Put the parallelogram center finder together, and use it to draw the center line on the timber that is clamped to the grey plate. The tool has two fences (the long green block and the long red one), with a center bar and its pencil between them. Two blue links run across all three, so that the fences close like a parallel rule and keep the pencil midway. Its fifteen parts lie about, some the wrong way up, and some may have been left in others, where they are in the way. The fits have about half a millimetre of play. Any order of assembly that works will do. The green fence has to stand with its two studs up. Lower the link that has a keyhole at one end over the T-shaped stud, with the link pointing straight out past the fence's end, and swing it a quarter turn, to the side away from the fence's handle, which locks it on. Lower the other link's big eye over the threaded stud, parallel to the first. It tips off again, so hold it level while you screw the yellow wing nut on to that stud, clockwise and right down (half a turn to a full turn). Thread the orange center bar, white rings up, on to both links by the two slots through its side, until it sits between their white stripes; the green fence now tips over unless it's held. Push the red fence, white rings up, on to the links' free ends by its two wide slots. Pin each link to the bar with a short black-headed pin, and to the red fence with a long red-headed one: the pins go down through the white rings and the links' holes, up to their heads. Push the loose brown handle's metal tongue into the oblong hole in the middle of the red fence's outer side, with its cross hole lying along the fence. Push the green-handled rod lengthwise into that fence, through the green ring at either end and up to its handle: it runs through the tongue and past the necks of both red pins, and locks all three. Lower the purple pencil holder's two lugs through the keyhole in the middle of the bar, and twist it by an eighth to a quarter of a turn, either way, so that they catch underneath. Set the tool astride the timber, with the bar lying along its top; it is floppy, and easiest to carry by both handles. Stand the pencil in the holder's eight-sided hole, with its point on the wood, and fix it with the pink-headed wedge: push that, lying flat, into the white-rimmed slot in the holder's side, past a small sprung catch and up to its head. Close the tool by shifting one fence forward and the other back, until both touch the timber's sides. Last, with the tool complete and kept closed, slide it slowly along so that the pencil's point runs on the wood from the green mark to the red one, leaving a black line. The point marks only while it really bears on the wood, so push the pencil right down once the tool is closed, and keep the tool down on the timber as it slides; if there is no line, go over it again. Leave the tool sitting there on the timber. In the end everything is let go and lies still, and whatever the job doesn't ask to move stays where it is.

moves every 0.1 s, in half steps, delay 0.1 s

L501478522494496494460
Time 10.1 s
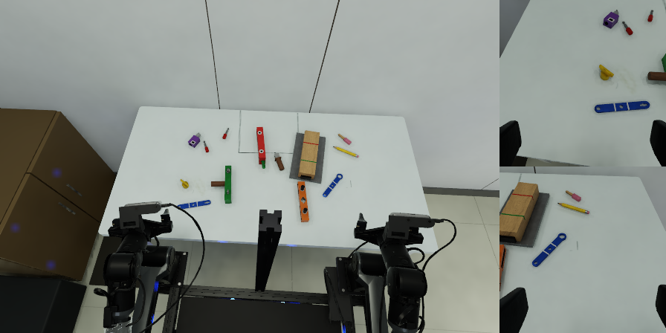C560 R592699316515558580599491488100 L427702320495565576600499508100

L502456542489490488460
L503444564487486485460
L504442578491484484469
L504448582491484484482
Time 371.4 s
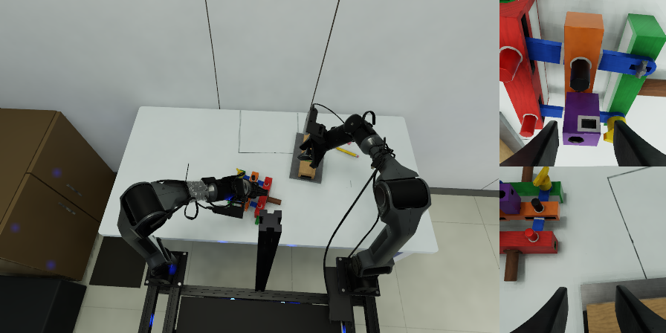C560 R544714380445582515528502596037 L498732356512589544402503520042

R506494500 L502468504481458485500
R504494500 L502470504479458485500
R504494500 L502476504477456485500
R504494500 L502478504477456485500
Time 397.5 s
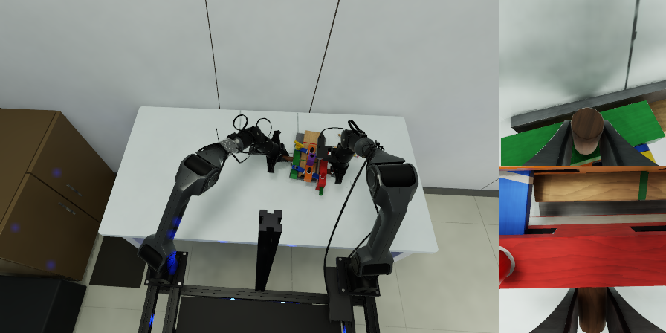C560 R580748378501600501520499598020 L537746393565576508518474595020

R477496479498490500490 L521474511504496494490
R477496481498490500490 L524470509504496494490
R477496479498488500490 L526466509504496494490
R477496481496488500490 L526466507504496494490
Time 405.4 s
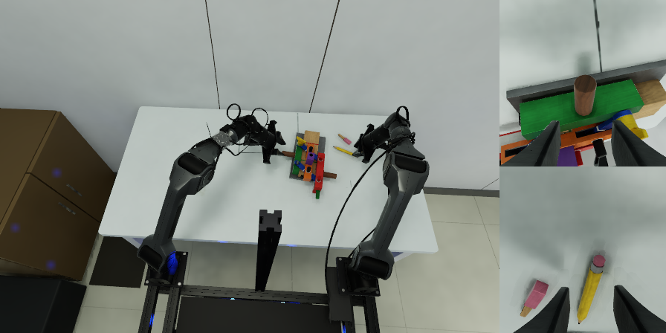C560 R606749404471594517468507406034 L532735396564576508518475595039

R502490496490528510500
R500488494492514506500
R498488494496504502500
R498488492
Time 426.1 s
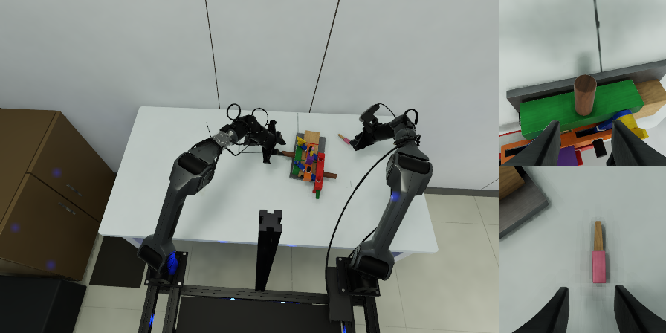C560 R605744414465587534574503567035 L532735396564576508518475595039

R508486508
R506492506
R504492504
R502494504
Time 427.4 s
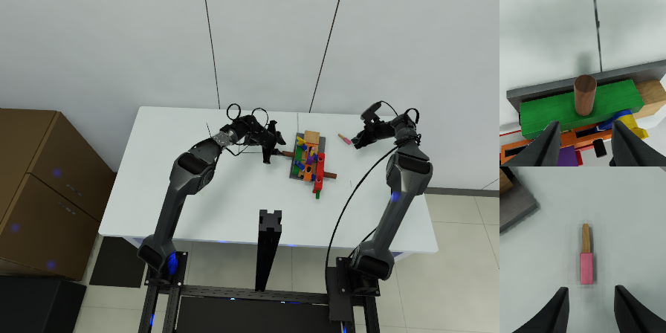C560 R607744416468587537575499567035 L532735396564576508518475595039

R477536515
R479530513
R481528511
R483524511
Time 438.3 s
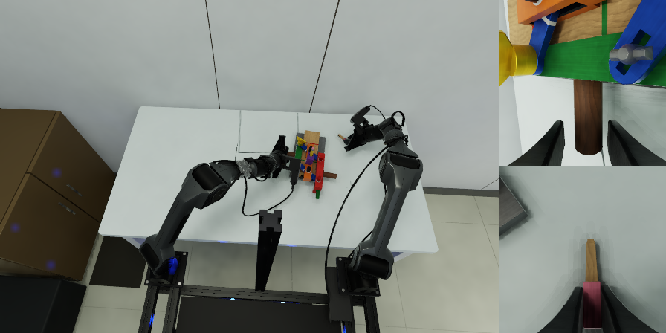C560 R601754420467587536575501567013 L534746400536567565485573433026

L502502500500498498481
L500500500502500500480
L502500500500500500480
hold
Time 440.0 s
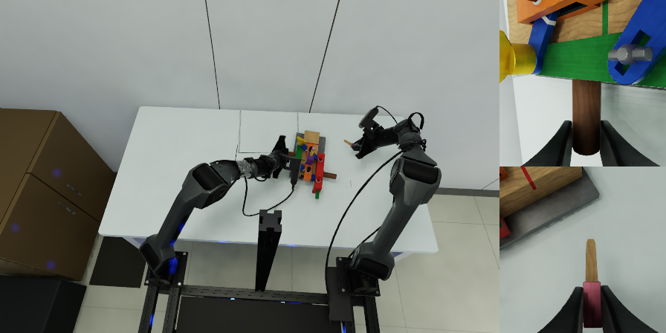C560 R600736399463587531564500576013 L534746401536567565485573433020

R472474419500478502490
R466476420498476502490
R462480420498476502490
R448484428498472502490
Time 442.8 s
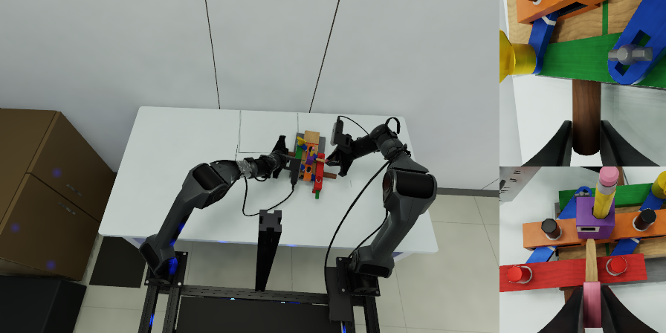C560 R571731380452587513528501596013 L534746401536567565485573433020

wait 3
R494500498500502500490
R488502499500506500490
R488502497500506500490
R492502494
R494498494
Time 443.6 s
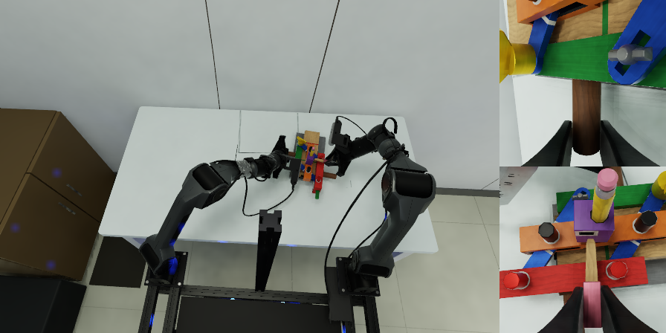C560 R570732381453587514529501596013 L534746401536567565485573433020

R496496496
R496496496
R496496496
R498496496
R498496496
R498496498
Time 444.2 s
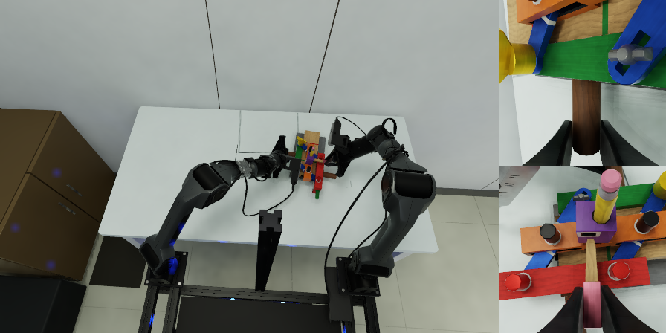C560 R570731380453587514530501596013 L534746401536567565485573433020

hold
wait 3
R496498500
R494498500
R492498502
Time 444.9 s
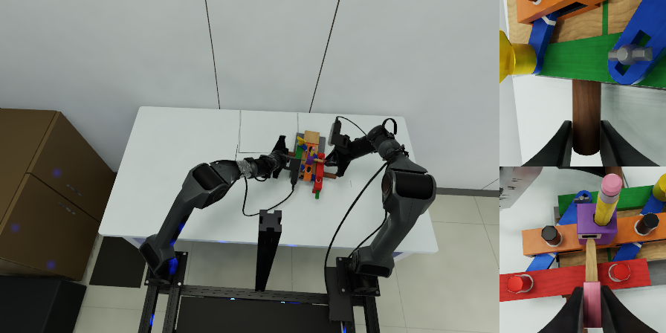C560 R569731380453587514530501595013 L534746401536567565485573433020

R490498504
R488498505
R488498507
R488498507
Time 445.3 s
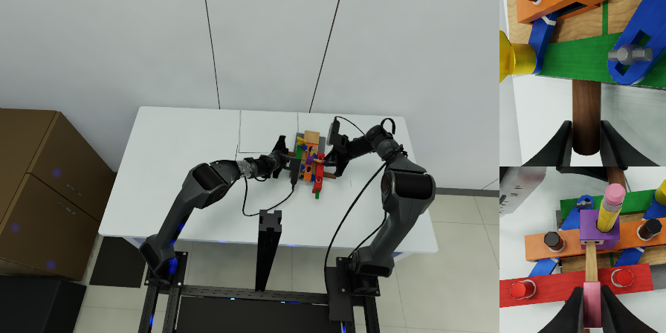C560 R568731380453587514530501595013 L534746401536567565485573433020

R488500509
R490500506
R494500506
R498500506
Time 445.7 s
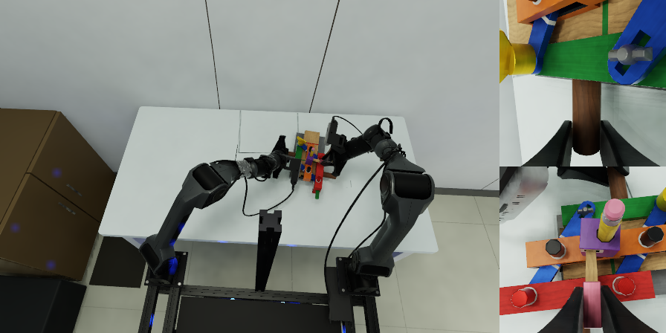C560 R566731380453587514530501595013 L534746401536567565485573433020

R498500506
R498500506
R500500506
R500500504
hold
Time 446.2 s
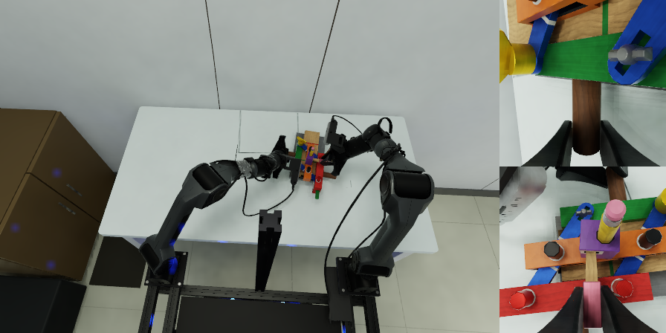C560 R566730381453587514530501595013 L534746401536567565485573433020

hold
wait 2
R498500498500506500490
R498498496500514500490
R492498498500512500490 L502500498
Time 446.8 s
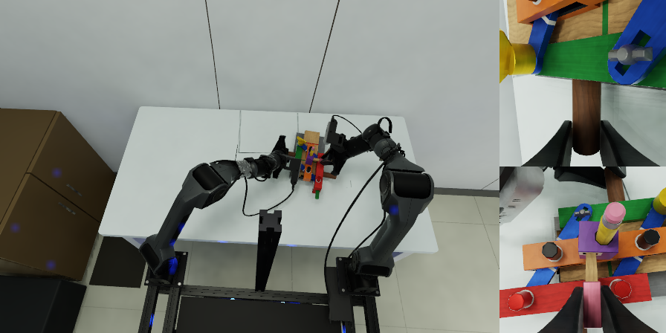C560 R566731381453587515531501595013 L534746401536567565485573433020

R486496501500508502490 L504500498
R482496503 L504500498
R480496503 L506500496
R478496505 L506500496500502498490
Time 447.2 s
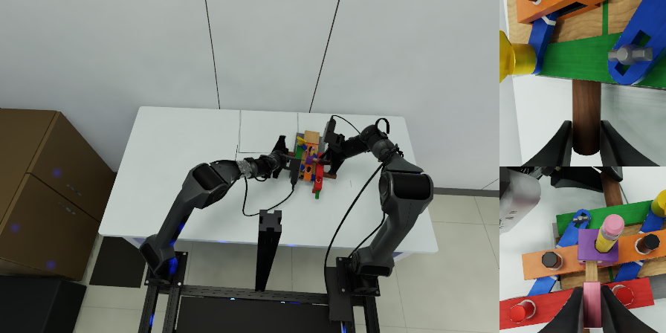C560 R564730381454587516535501594013 L534746401536567565485573433020

R478494507 L506500496
R478494507 L508500496
R474494509 L506500494
R470488509 L510498492500504498490
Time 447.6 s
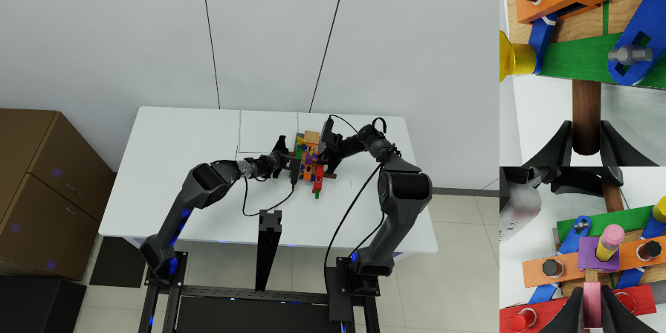C560 R562730382454587516536501593013 L534746401536567565485573433020

R464484508502498504490 L515498487
R456480508504496506490 L521496483500506496490
R454476508508496506490 L525494481500508496490
R454476508508496506490 L525494479500508496490
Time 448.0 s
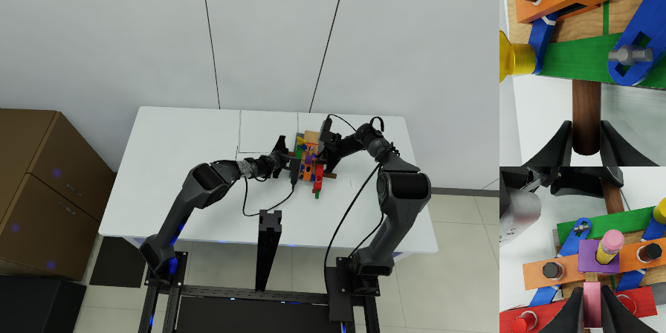C560 R562730382456588516536502593013 L535746401536567565485573433020

R450472508504494508490 L529494477500510496490
R446470509501492512490 L533492474500512496490
R442466509499490514490 L535492472500512496490
R442466511501490514490 L537492470500514496490
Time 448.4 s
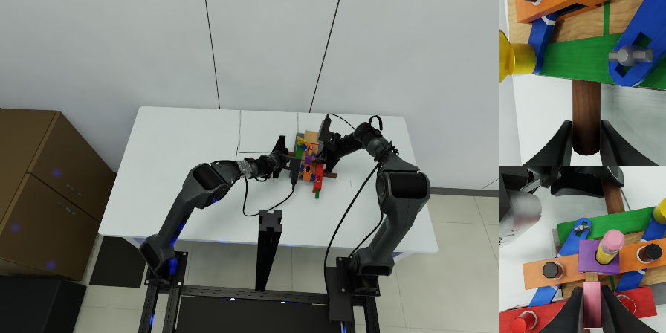C560 R561730382457589514536503593013 L534746401536567565486573433020

R442466509508494510490 L537492470500514496490
R442466509518498505490 L537492470500514496490
R444468509512502509490 L537492470500514496490
R446468507501504518490 L537490470500514496490
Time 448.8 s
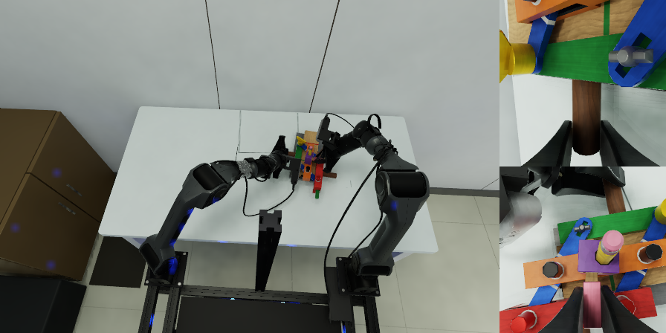C560 R561730382458590514536502593013 L534746401536567565486573433020

R446468507507498518490 L537490470500514496490
R446468507519494515490 L537490470500514496490
R448470508515494513490 L537490470500514496490
R448468505507494512490 L537490470500514496490
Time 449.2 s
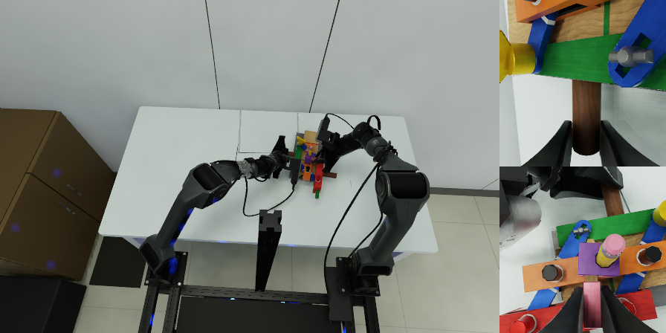C560 R561730382457589516536501593013 L534746401536567565486573433020

R448468507503494512490 L537490470500514496490
R448468508505494514490 L537490470500514496490
R448468507505494514490 L537490470500514496490
R448468507507494514490 L537490470500514496490
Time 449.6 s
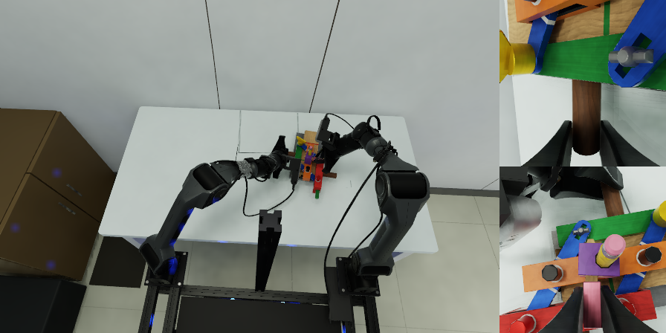C560 R561730382458589515536501593013 L534746401536567565486573433020

R448468507507494514490 L537490470500514496490
R448468507507496514490 L537490470500514496490
R448468507507494514490 L537490470500514496490
R448468507507494512490 L537490470500514496490
R450474508502496510490 L537492470500514496490
R452480508498496508490 L537492470500514496490
R452480508498496508490 L537490470500514496490
R452478508508498504490 L537490470500514496490
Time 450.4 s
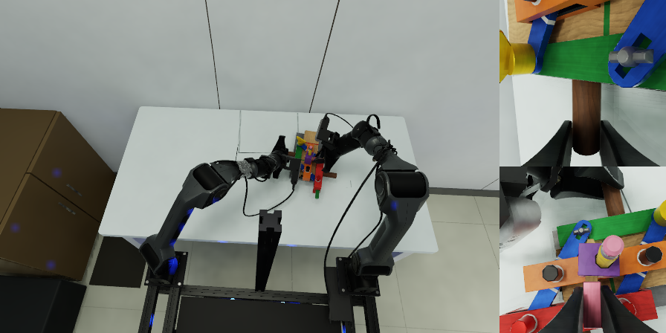C560 R561730382458590513537503593013 L534746401536567565486573433020

R452478506516500499490 L537490470500514496490
R454480506510502506490 L537490470500514496490
R458482506501506514490 L537490470500514496490
R458482504507500514490 L537490470500514496490
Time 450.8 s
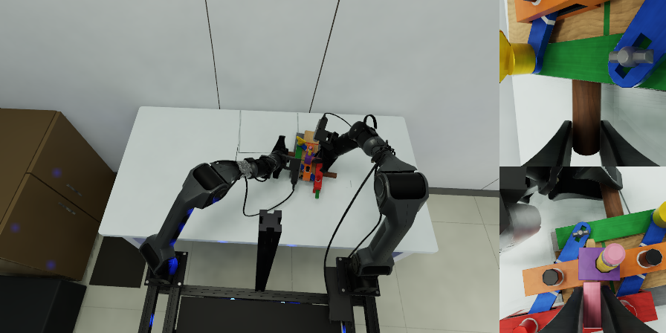C560 R560730383460591515538501592013 L534746401536567565486573433020

R458480504515494511490 L537490470500514496490
R460480506510494510490 L537490470500514496490
R460480506504494508490 L537490470500514496490
R458478504502496508490 L537490470500514496490
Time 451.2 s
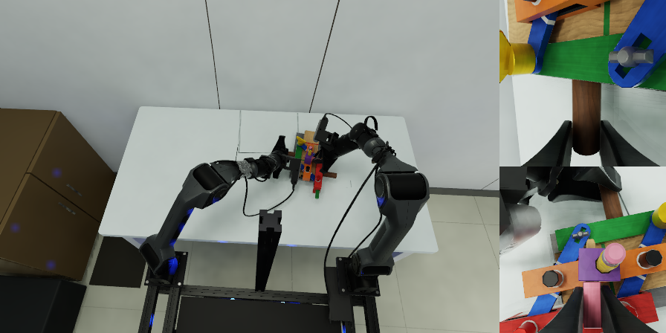C560 R559730383459590517539500592013 L534746401536567565486573433020

R458478506502496510490 L537490470500514496490
R458480506504496510490 L537490470500514496490
R460478506504496510490 L537492470500514496490
R460478506504496510490 L537490470500514496490
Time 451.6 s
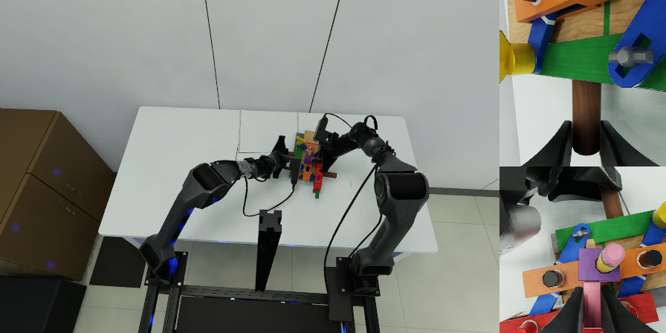C560 R559730383460590516539501592013 L534746401536567565486573433020

R460480506504496510490 L537490470500514496490
R460478508504496510490 L537490470500514496490
R460478508504496510490 L537490470500514496490
R472486505504498506490 L523494479500510498490
R484492503502498504490 L512496489500506500490
R490494500502500502490 L506496494500504500490
R496498498500500502490 L498498500502502502490
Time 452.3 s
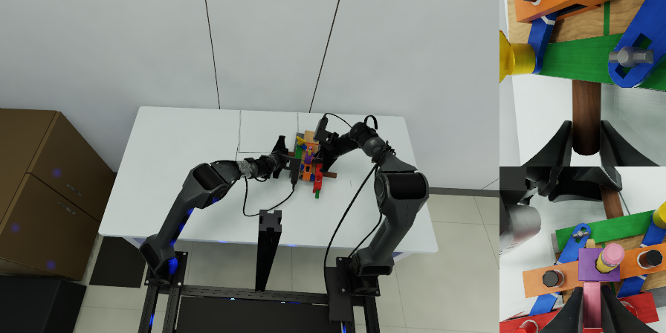C560 R559730383459590516539501592013 L534746401536567565486573433020

R494498500
R494498498
R494498498500500502514
R494498498500500502514
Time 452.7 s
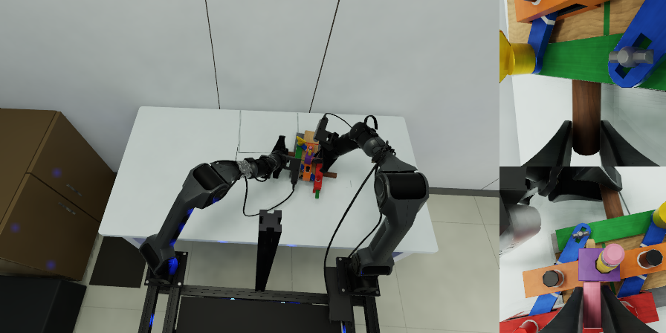C560 R559730383459590516539501592014 L534746401536567565486573433020

R494496498500500502510
R494498498
R494498498
R496498498
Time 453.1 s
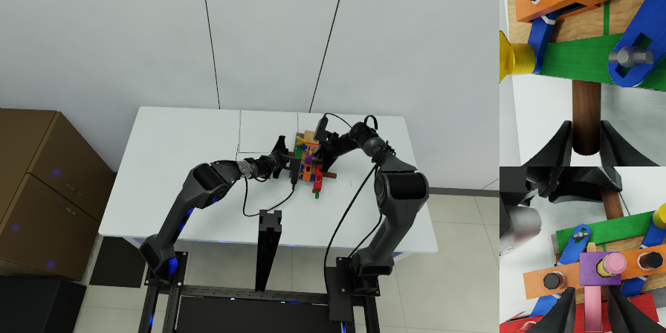C560 R559730383459590516539501592025 L534746401536567565486573433020

R506486494500498500500
R515474489500496498500
R520448491500500498500
R522428493500504496500
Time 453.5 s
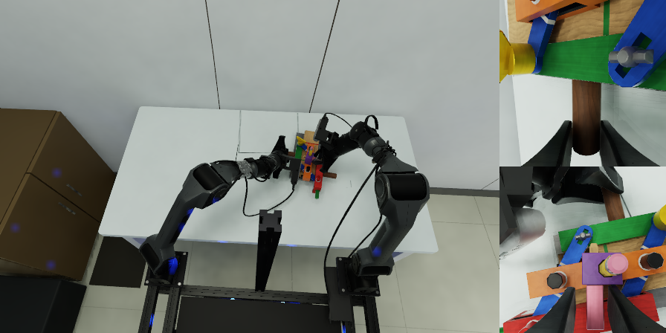C560 R559728382458590516538501593025 L534746401536567565486573433020

R520416497500508496475
R516414499498510494475
R514424499498510494489
R504430506496516492500
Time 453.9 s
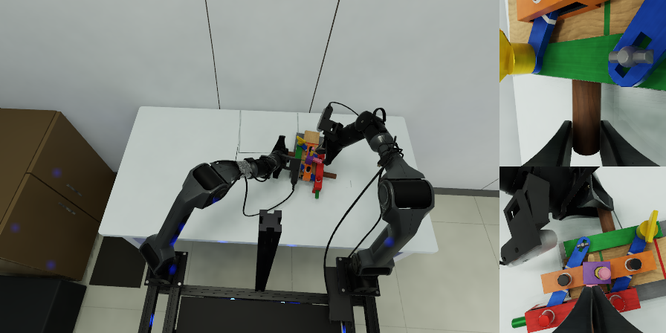C560 R559714382459589518541501591000 L534746401536567565486573433020

R498438510496520492500
R497450512496520492500
R502486510498516492500
R506514508498512492500
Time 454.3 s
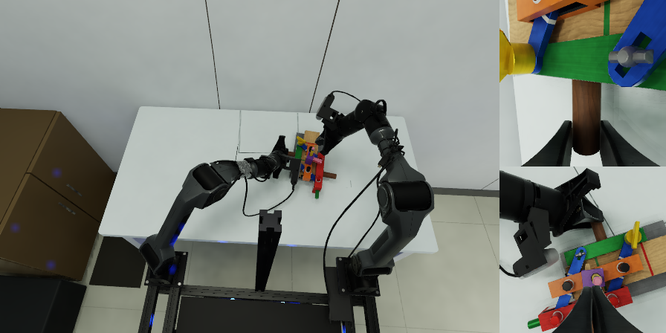C560 R557704384462590519549503587000 L534746401536567565486573433020

R510528508500510492500
R510534508500510492500
R512528507500508494500
R514526505500506494500
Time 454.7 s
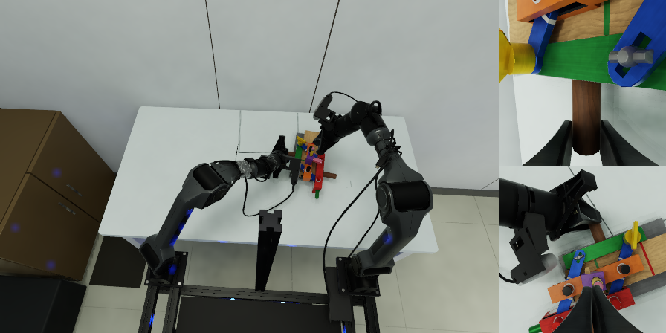C560 R555706385464591521553502585000 L534746401536567565486573433020

R516528505500504494500
R516530503500504494500
R514530503500504494500
R514530503500502494500
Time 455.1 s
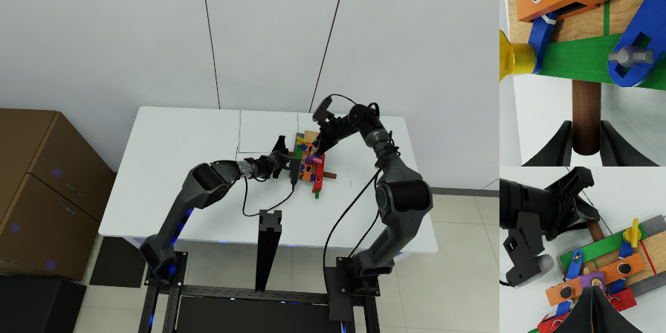C560 R555709385464591522555502584000 L534746401536567565486573433020

R514522503
R514518503
R514514503
R514512503
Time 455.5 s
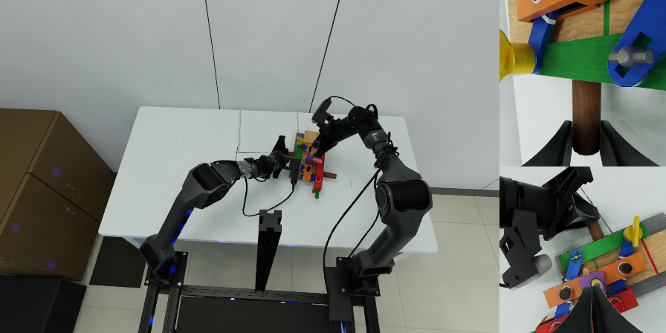C560 R555711385465591522556502583000 L534746401536567565486573433020

R514512501
R514512501
R514510501
R510508502
R506504502
hold
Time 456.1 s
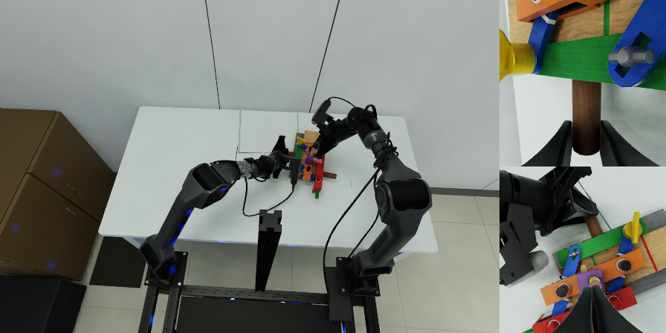C560 R556712385466592521555501583000 L534746401536567565486573433020

hold
hold
R506506504
R512514507
R510518506
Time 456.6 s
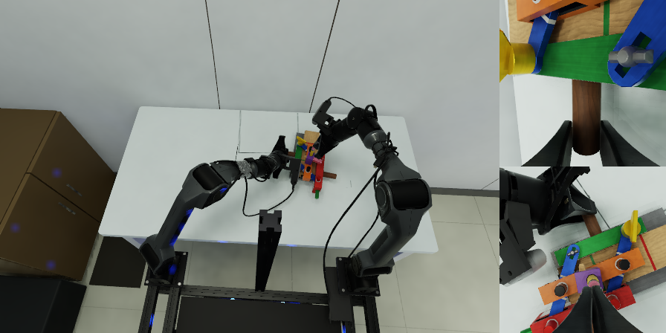C560 R557713385467592521555500584000 L534746401536567565486573433020

R504518504
R500522496496502502500
R498526492494502500500
R499528488490502500500
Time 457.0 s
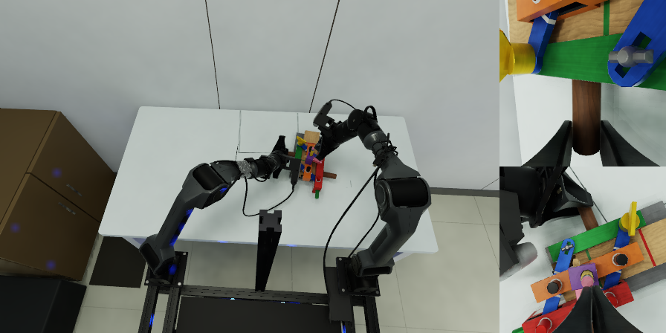C560 R559716385468592521555501584000 L534746401536567565486573433020

R499528488490500500500
R499532484488500499500
R501532480486500499500
R501524484490500498500
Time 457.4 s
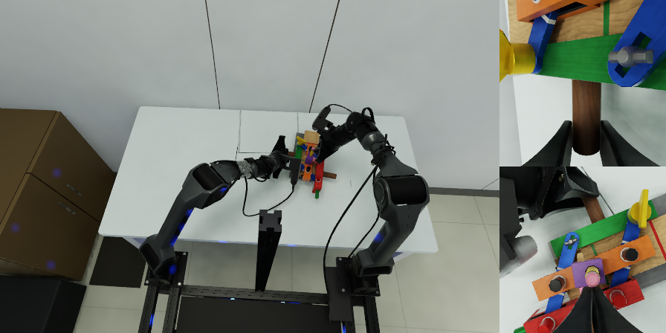C560 R559721384468593517555504583000 L534746401536567565486573433020

R499514488492500500500
R496484502502500502500
R493460516512502505500
R491450518514502505500
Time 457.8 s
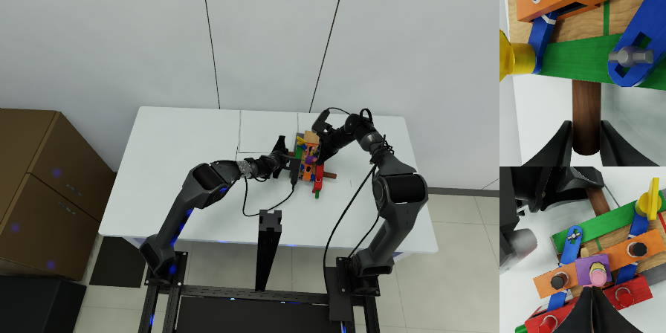C560 R559723383469594514555506583000 L534746401536567565486573433020

R491442520514502505500
R493446516512502505500
R492452508506502504500
R492466500
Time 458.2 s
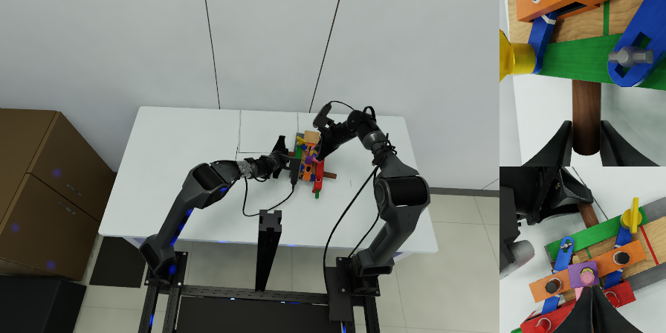C560 R559717386468593520555501583000 L534746401536567565486573433020

R494474498
R494482498
R494484498
R494484498
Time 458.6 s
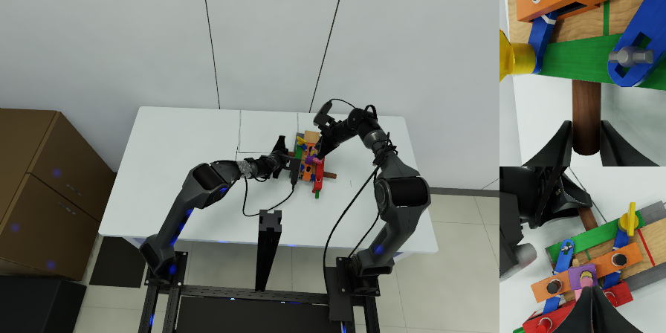C560 R559715386468592521555501583000 L534746401536567565486573433020

R494484498
R496486498
R496490500
R498496500
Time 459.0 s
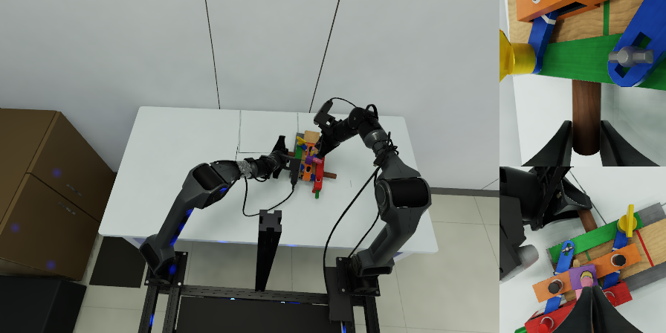C560 R559714386467592521556501583000 L534746401536567565486573433020

hold
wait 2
R508484494500494500538
R517466489500486500538
R533492480500480498527
